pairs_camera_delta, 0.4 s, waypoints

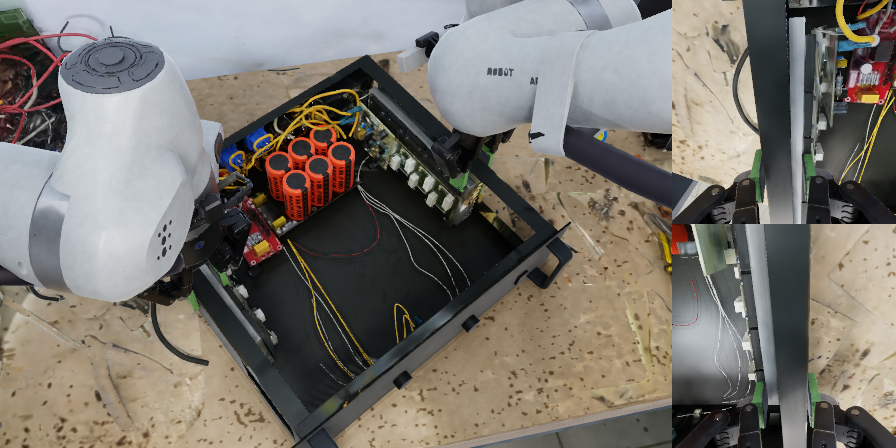R 172 -69 800, 2 56 83, 79 -52 33, 37. L -150 72 710, 0 52 85, 78 -53 33, 34. Camera 771, 0 -49 -87

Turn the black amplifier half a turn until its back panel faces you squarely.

R: position x=-17 y=-26 z=-13 rotation rx=+2.9 ry=-1.2 rz=-0.4 grip=-37 | L: position x=+11 y=-1 z=-30 rotation rx=+1.7 ry=-0.2 rz=-1.2 grip=-34
